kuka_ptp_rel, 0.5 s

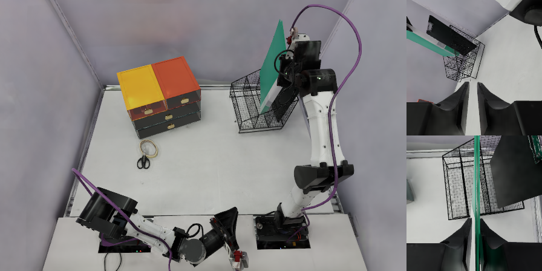R joints 5 100 127 -62 6 4, 436 -284 392, 83 -3 -56, -3 -100 0, 9. L joints -111 95 38 59 -53 59, 10 -101 208, 53 -85 2, -44 -30 -85, 10. Camera -162 9 970, 53 -1 -85, -2 -100 0

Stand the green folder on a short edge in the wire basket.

R: PTP_REL {A1 0.12, A2 0.30, A3 -0.05, A4 0.07, A5 0.28, A6 -0.05}
R: GRIP(0.0)
L: GRIP(10.3)
